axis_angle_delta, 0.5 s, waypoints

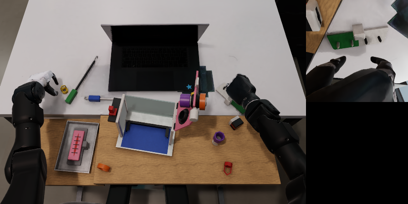R 622 -285 74, 43 -33 -84, 75 65 13, 45, tips 11 86 164, 11 151 178, -5 101 117, -19 108 113, -38 117 110. L 606 401 31, 5 -25 -97, 96 26 -2, 33, tips 10 102 158, 11 158 162, 26 112 111, 34 109 111, 57 108 108. Camera 133 -19 880, 47 4 -88, 9 -100 0

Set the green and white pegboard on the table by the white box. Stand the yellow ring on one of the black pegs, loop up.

right position: 0.7 0.4 -0.9; rotation: -0.97 -0.01 0.25 11.0; gripper: 4.4; thumb: 0.0 0.0 0.0; index: 0.0 0.0 0.0
left position: 0.0 0.0 0.0; rotation: 0.39 -0.08 -0.92 0.9; gripper: 3.8; thumb: 0.0 0.1 0.0; index: 0.0 -0.1 0.0
